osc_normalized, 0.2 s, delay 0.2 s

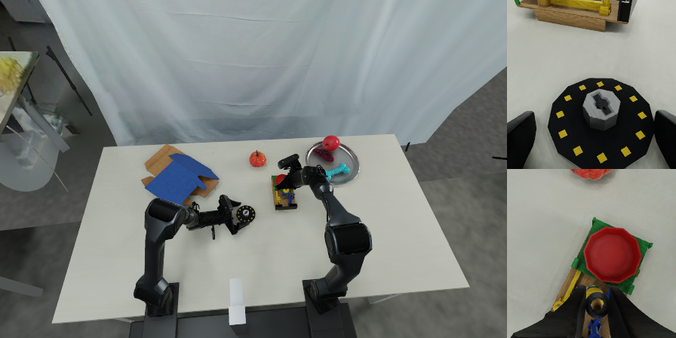R 398 -189 150, 43 21 -88, 43 -90 0, 17. L 321 -3 12, 32 -82 -47, -93 -37 1, 90. Camera -149 -11 1054, 56 -4 -83, -3 -100 3

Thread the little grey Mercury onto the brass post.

[0.009, 0.002, 0.018, 0.001, -0.008, -0.001, 0.77, 0.000, 0.000, 0.000, 0.000, 0.000, 0.000, -0.80]
